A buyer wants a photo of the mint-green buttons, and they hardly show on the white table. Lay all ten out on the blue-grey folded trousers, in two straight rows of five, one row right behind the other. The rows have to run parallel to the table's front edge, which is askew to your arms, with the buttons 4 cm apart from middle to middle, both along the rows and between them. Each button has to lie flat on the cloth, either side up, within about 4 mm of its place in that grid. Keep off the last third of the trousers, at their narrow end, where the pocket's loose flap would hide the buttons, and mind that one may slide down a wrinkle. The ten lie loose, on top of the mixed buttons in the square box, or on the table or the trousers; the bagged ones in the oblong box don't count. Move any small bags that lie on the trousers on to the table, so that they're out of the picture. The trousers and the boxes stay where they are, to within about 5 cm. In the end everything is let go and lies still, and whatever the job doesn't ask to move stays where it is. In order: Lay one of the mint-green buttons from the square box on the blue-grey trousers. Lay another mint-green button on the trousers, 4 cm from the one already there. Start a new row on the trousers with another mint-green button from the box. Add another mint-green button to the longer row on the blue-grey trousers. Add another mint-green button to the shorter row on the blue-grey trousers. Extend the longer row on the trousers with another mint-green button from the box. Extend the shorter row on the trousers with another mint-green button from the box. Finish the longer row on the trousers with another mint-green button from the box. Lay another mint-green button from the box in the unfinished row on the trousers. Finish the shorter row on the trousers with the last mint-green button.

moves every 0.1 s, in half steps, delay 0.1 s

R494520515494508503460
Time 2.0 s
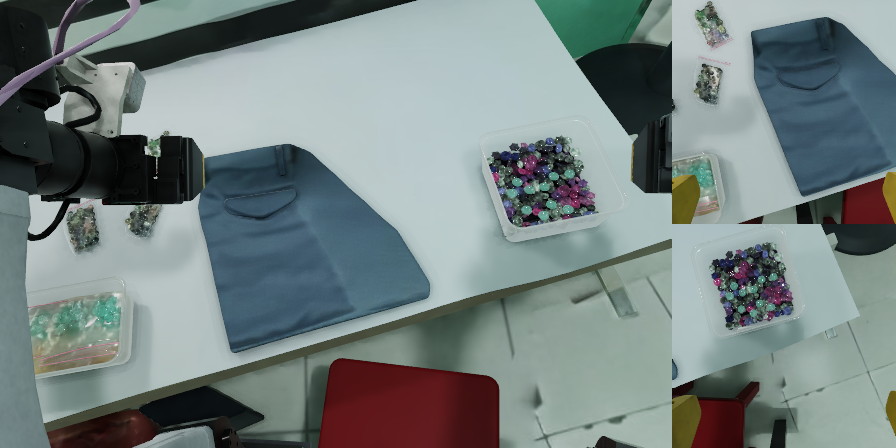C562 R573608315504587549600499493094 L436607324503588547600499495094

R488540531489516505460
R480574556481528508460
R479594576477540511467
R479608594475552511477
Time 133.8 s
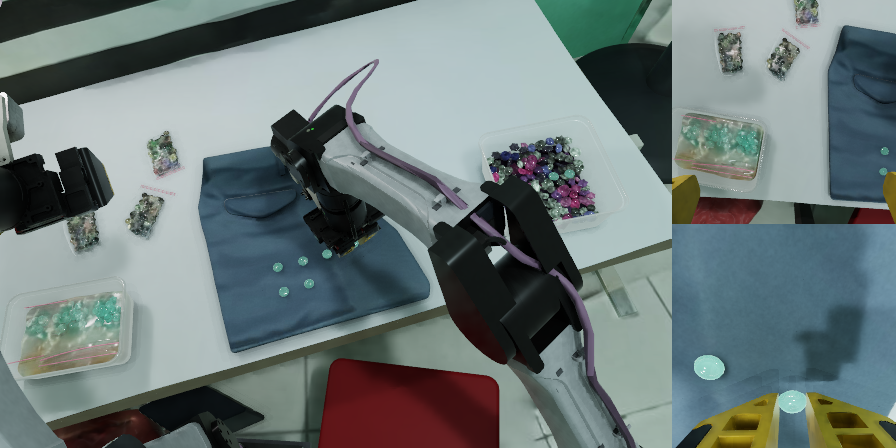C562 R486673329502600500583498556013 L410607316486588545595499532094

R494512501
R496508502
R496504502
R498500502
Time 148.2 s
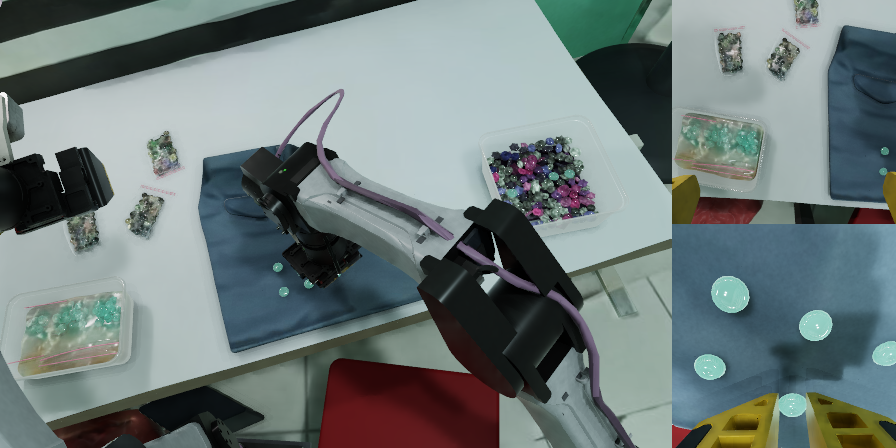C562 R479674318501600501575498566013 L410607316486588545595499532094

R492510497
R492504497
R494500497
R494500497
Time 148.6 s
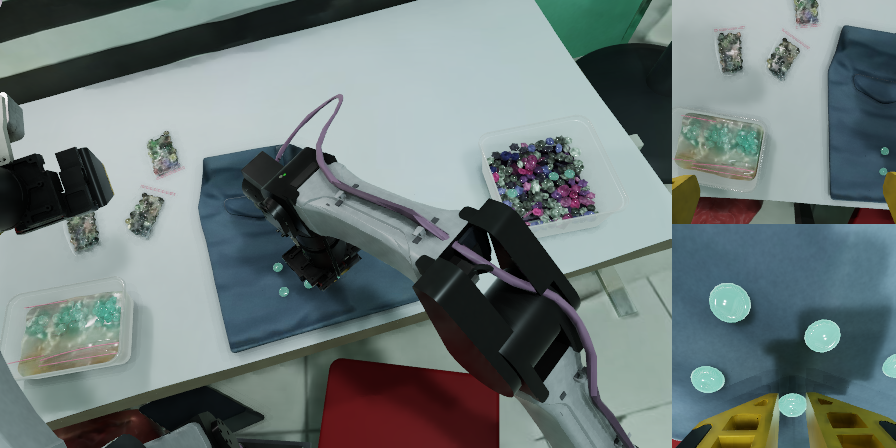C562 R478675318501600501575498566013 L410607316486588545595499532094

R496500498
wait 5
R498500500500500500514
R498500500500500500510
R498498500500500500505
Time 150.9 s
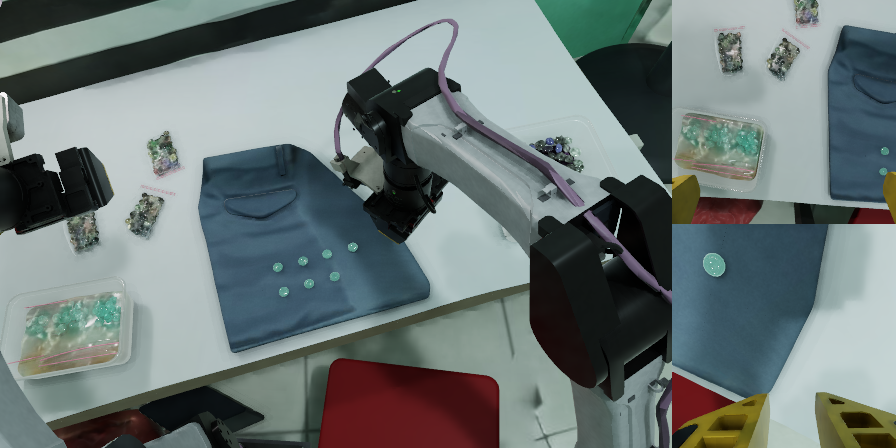C562 R511659333494600502558503581023 L410607316486588545595499532094

R639452550510432515500
R632448547510434515500
R618450545512438515500
R608460542510440515500
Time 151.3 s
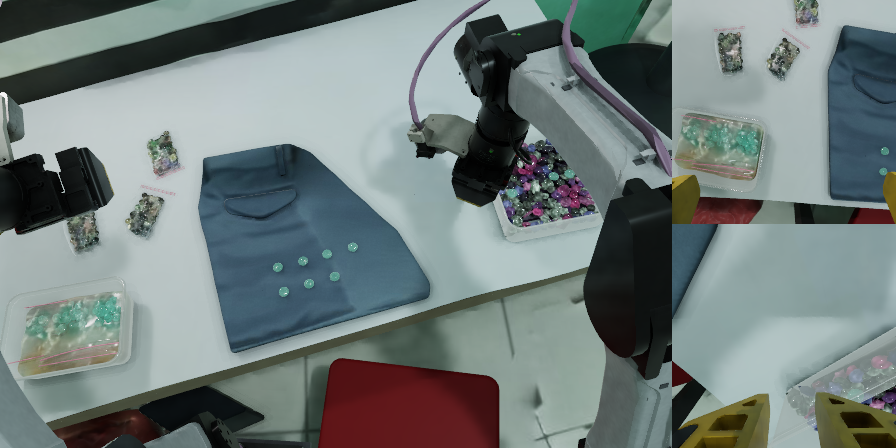C562 R535654343486599505538501593023 L410607316486588545595499532094

R591492530505444511500
R578512521499448510500
R538536504499454510500
R504548496501460510500
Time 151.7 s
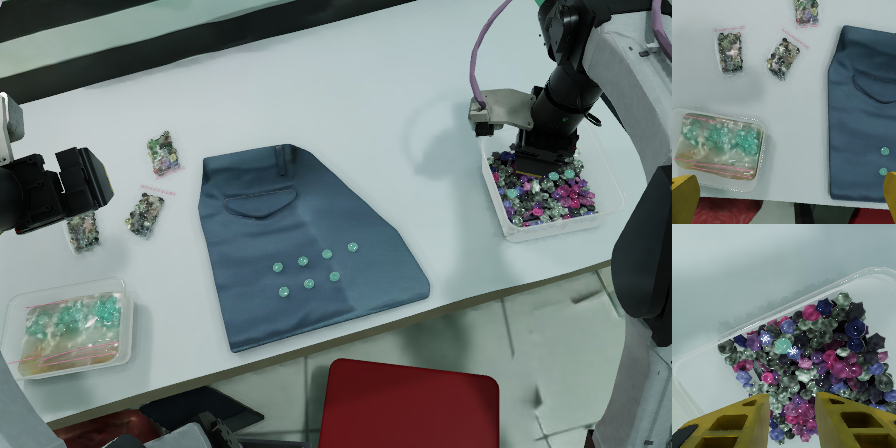C562 R550655349482598503519500598023 L410607316486588545595499532094

R483552490503472508500
R475554493503480506500
R478540500506488505500
R481528506508492505500
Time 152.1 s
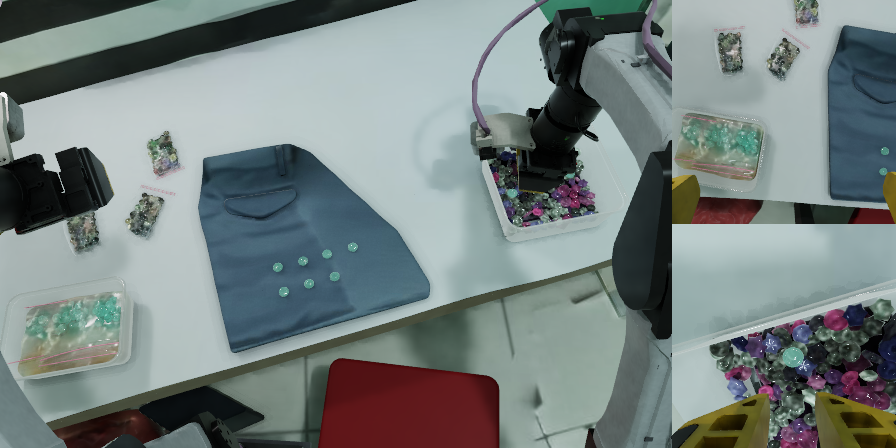C562 R549664347480598499509503600023 L410607316486588545595499532094

R487514505508494505500
R494504503506496505500
R494498501504496504500
R494494499
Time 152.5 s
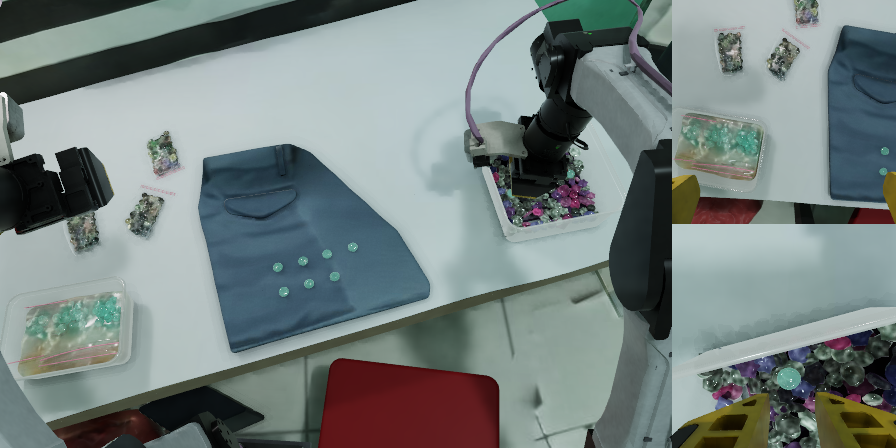C562 R548667348480598501508500600023 L410607316486588545595499532094

R496494496
R496494496
R496494496
R496494496
R496494496
R496494496
R496494496
R498496496
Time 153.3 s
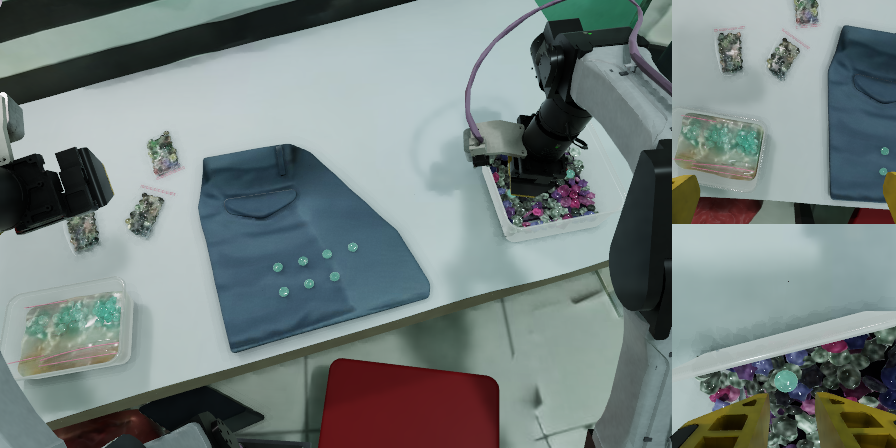C562 R547667348478598501507500600023 L410607316486588545595499532094

R498496496
R500496496
R500494496
R502494496
R502494498
R502494498
R500494498
R502494498
R502494498
R502494498
R500494498
R500494498
R500494498
R502492500
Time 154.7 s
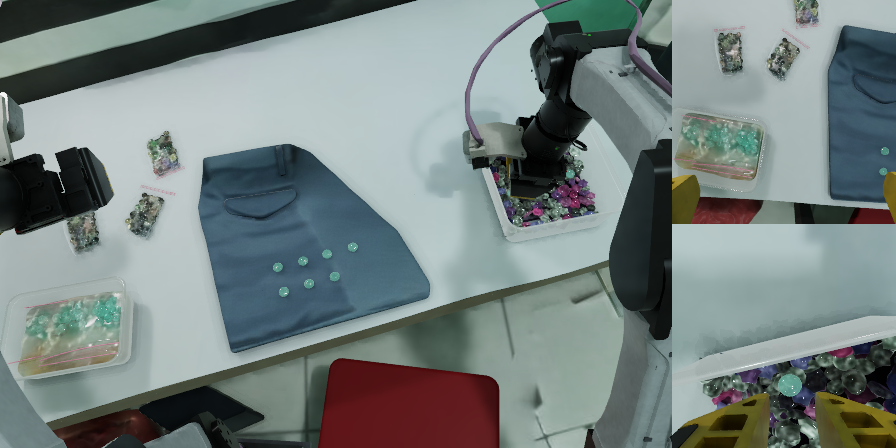C562 R547668348478597500506501600023 L410607316486588545595499532094

R502492500
R502504500502502500506
R502512498502500500506
R502516498
R502514502
R503512506
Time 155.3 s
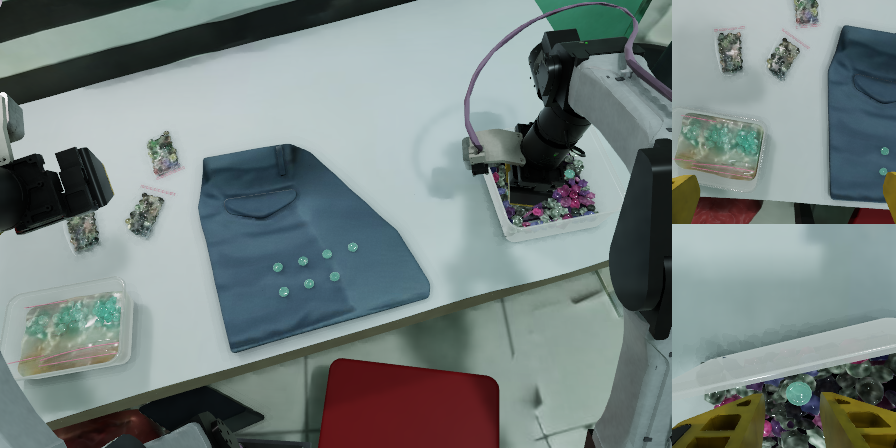C562 R547670347477597499505502600028 L410607316486588545595499532094

R501512506
R502512504
R502510504
R502510504
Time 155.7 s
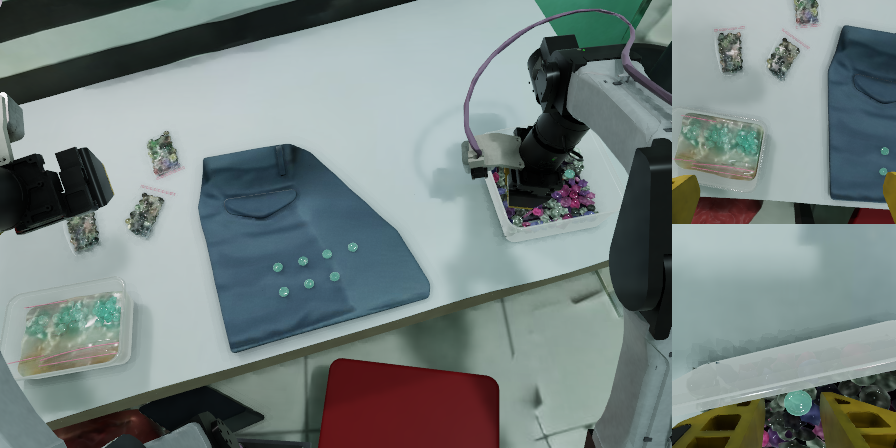C562 R547673347477597500505501600028 L410607316486588545595499532094

R502508504
R502508504
R502508502
R502506502
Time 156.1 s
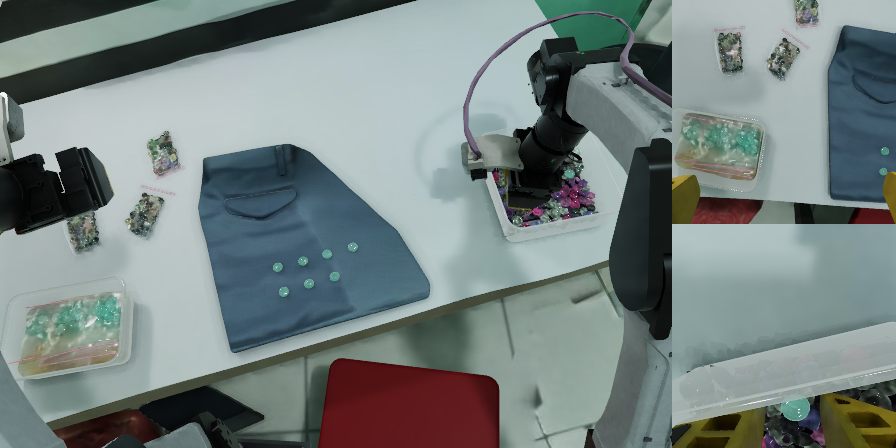C562 R547673347477597501505500600028 L410607316486588545595499532094

R502506500
R502504500
R502504500
R502504500
R502506500
R502504500
R502504500
R502504500
R502504500
R502504500
R502504500
R500504500
R502504500
R502504500
R500504500
R500504500
R502504500
R500504500
R500504500
R500504500
R500504498
R500504500
R500504498
R500504498498502498480
R500504498498502498480
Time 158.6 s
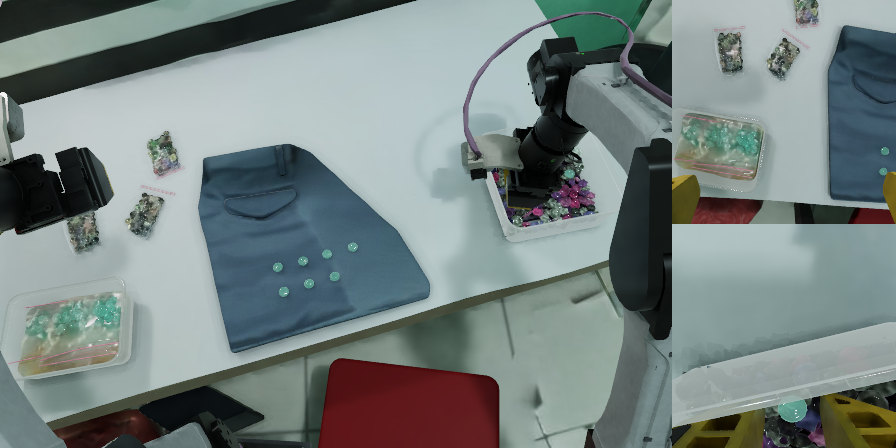C562 R547673347477597502505499600023 L410607316486588545595499532094

R500504498498502500490
R502504498
R500504498
R500504498
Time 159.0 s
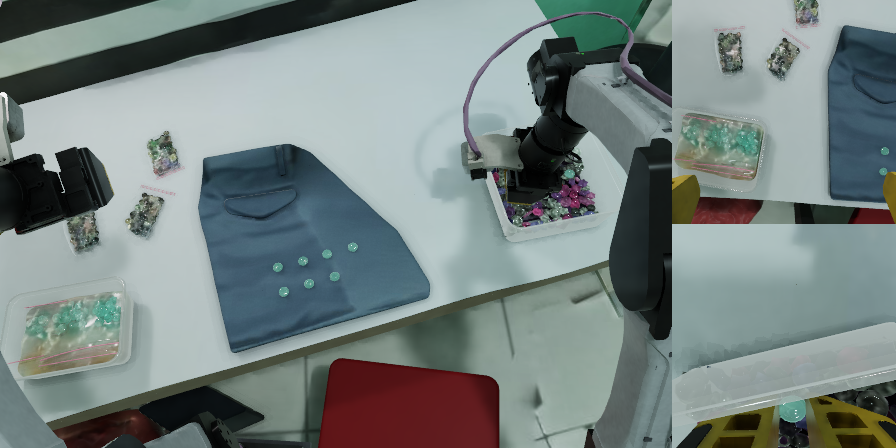C562 R547673347477597502505499600013 L410607316486588545595499532094

R500470498498502500505
R500436498
R510400501498504498500
R519376506500508498500
R472398483498518500500
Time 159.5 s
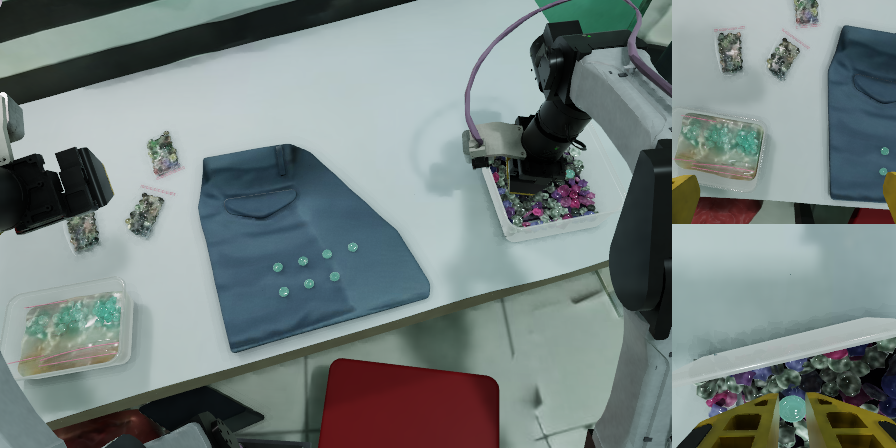C562 R547663350477597504505498600013 L410607316486588545595499532094

R420428457494528499500
R374470438490534499500
R350488441494536499500
R364502457500542498500
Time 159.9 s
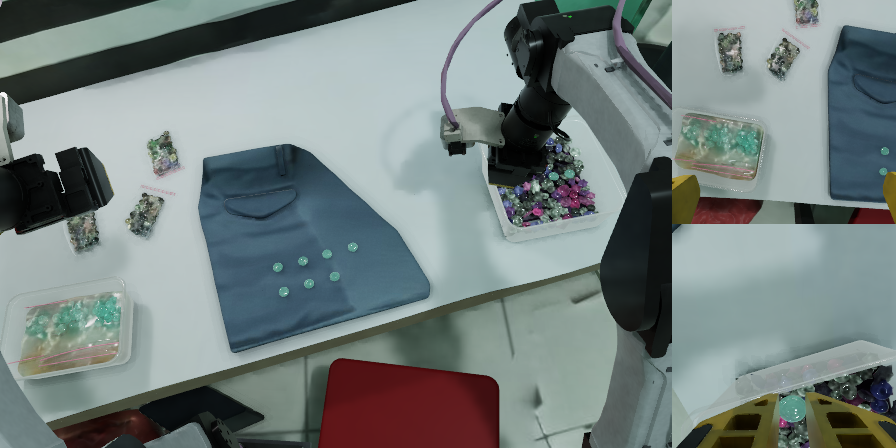C562 R534658344477597501513502599013 L410607316486588545595499532094

R386510475506546497500
R401508489510546497500
R406504496512544497500
R414500498514542498500
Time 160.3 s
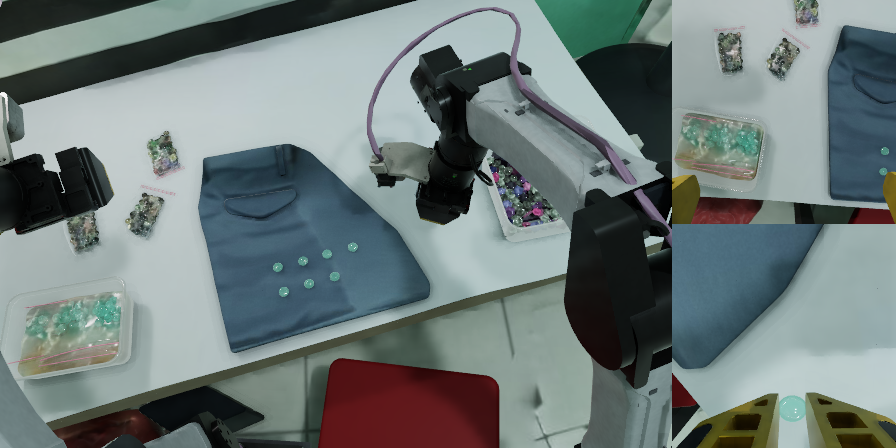C562 R512663335480598500529506596013 L410607316486588545595499532094

R416500499514538500500
R430506500512534499500
R439510503510532499500
R457520507508528499500
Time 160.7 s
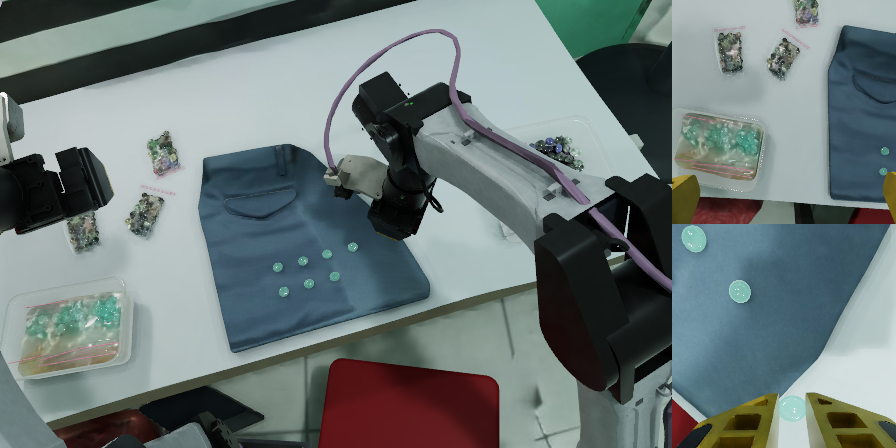C562 R498665332480598506540503592013 L410607316486588545595499532094

R469532509506526497500
R485538510506522497500
R492538513506518497500
R496522516508514497500
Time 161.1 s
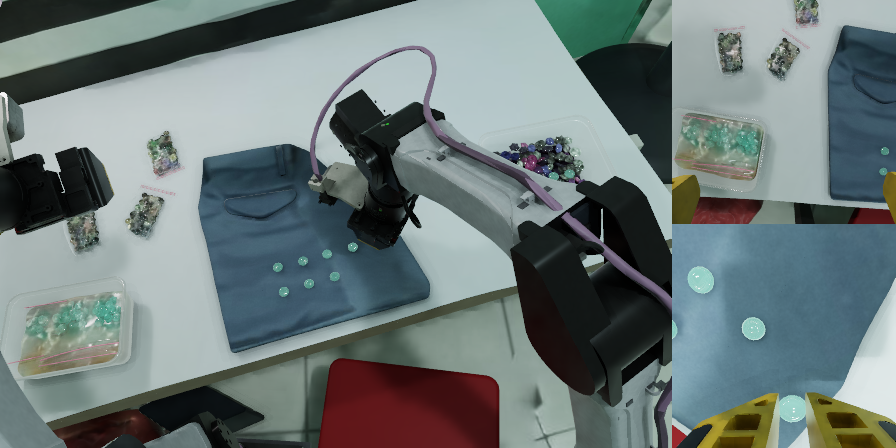C562 R495670331481598507547503588013 L410607316486588545595499532094

R496510518508510499500
R496502516508508499500
R497502512506506497500
R499502510506504497500
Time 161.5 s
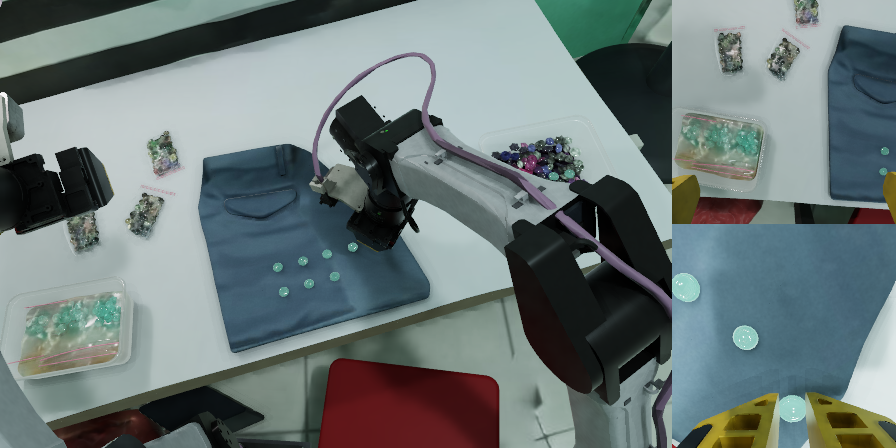C562 R494671332481598508550502587013 L410607316486588545595499532094

R499502510506504497500
R499502510506504497500
R499502510506504497500
R499502510506504497500
R499502510506504497500
R499502508504504498500
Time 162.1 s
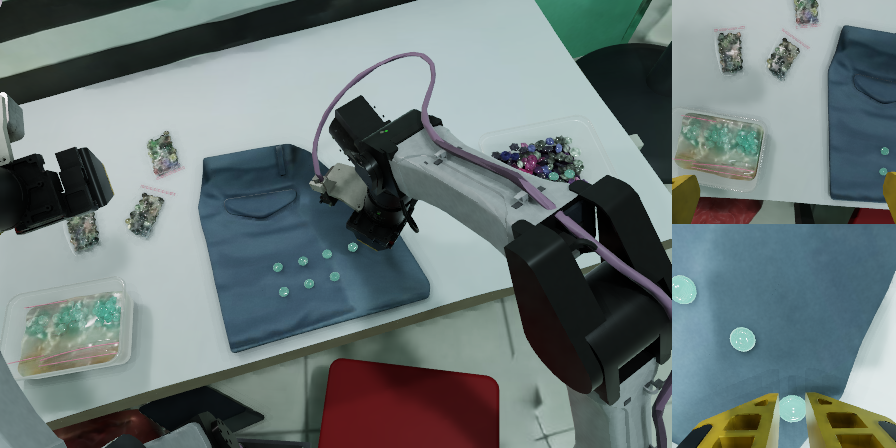C562 R494671332481598510550501586013 L410607316486588545595499532094

R500502504
hold
hold
hold
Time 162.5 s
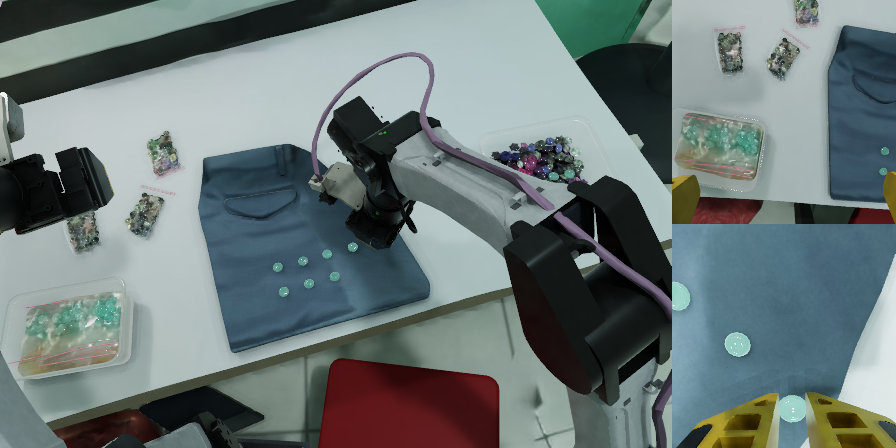C562 R494671333482598511551500586013 L410607316486588545595499532094

hold
R500510500
R498516500
R498520500
R496520502
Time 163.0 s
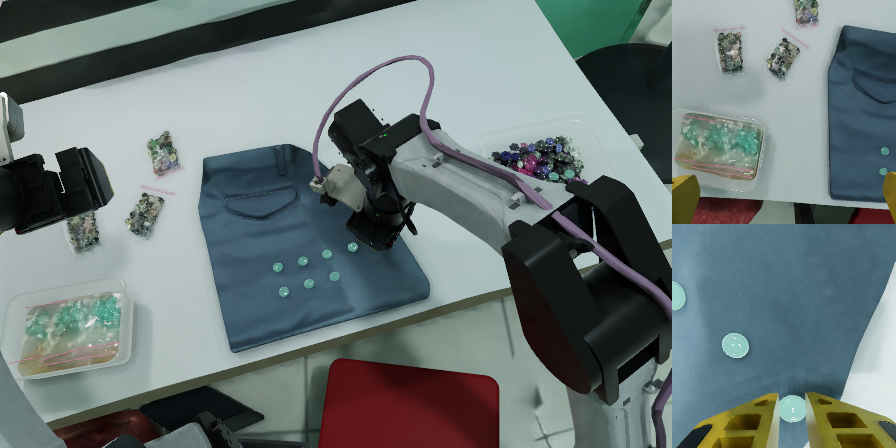C562 R494672332482598511552500586013 L410607316486588545595499532094

R496518502
R496518502
R498514502
R498508502
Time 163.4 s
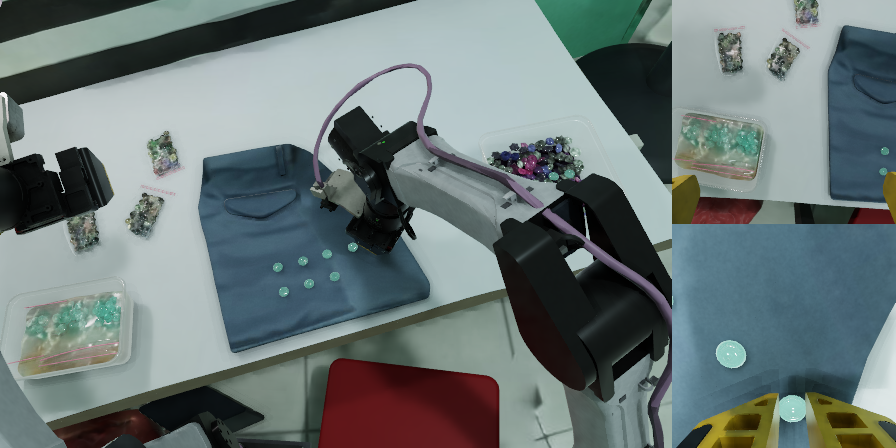C562 R494676332482598511552500586013 L410607316486588545595499532094

R498504502
hold
hold
hold
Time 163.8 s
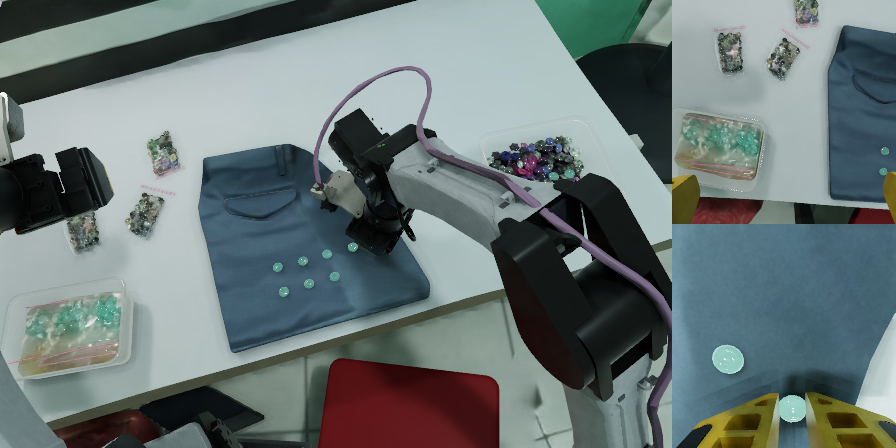C562 R494676333482598511552500586013 L410607316486588545595499532094

hold
R500500500500498498514
R500500500500498498510
R500500500500500500506
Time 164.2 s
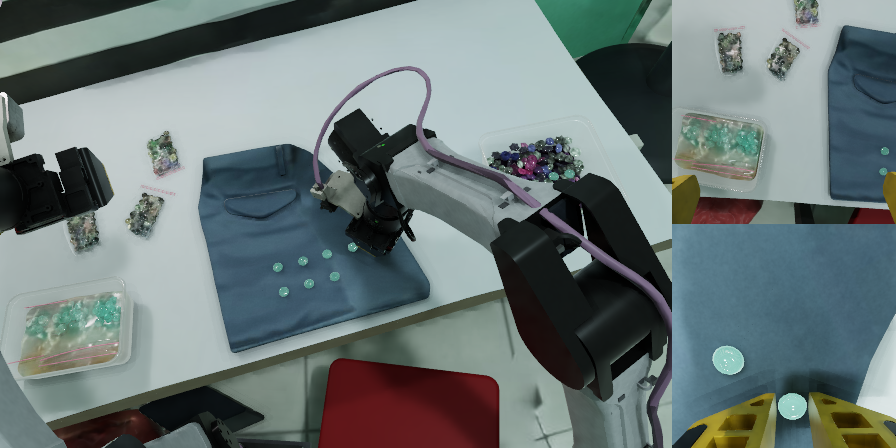C562 R494676332482598511551499586024 L410607316486588545595499532094

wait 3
R500464500
R500430500
R527410509500514500500
R550398520502530502500
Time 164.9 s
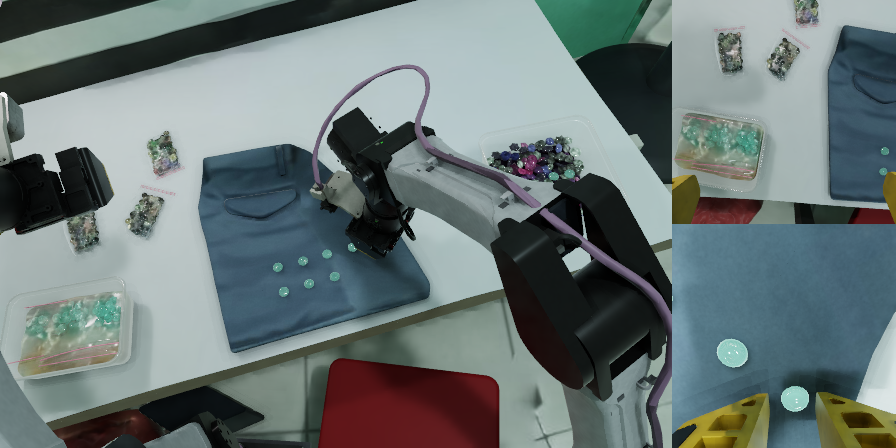C562 R494673333483598510552500585023 L410607316486588545595499532094

R598406527502548500500
R637412537504560500500
R654418545504566500500
R656426542504568500500
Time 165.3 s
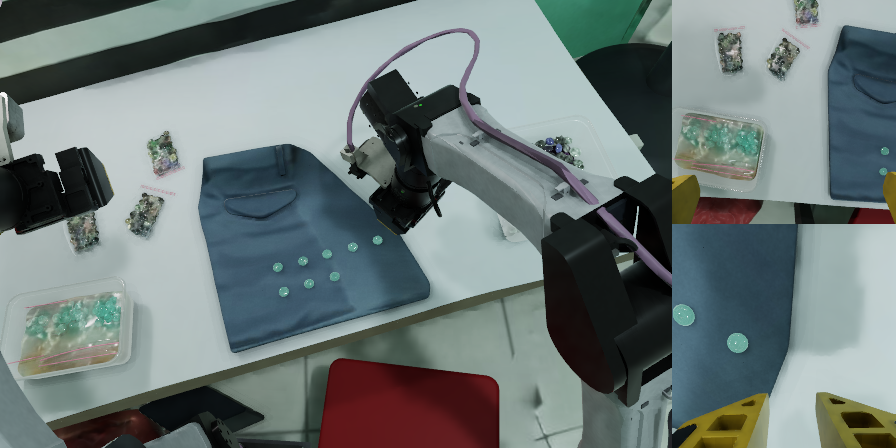C562 R511663339486598515573500568023 L410607316486588545595499532094

R649438535502564500500
R641444532502562500500
R633446535504558500500
R627448536506556499500
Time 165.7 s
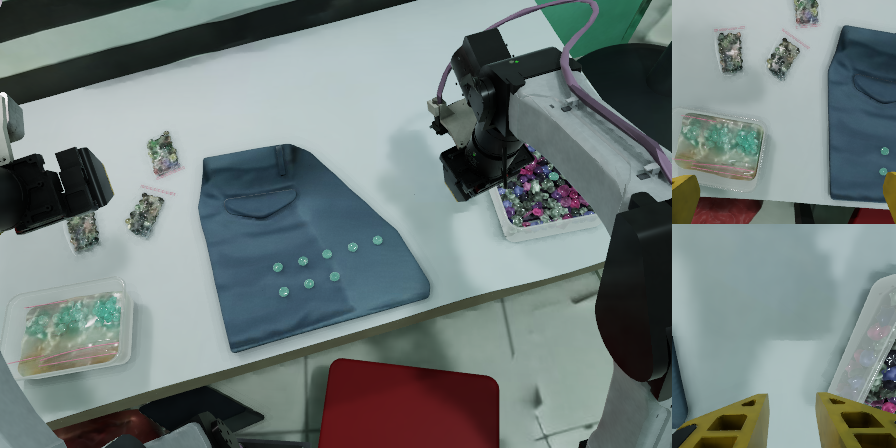C562 R534659345492598517592501539023 L410607316486588545595499532094

R617456535506550499500
R609468530504548498500
R596488527502542500500
R588506526500540500500
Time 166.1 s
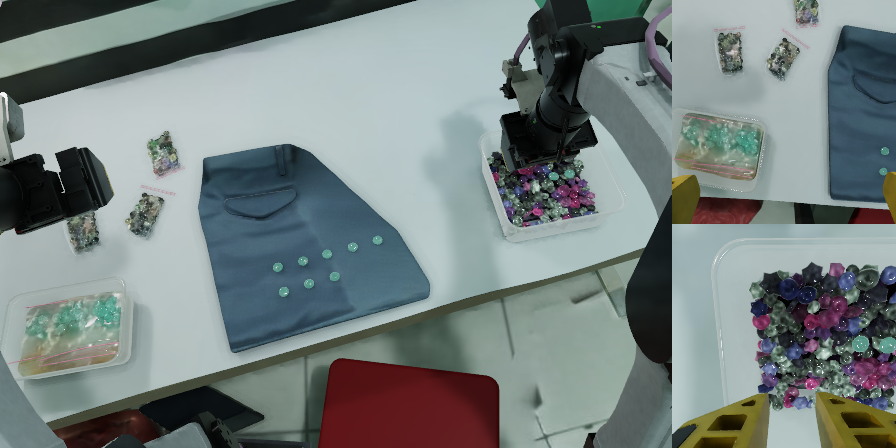C562 R550655351497598521599500517023 L410607316486588545595499532094

R564526519500534500500
R548534521502530498500
R528536519504518498500
R520542516504512498500
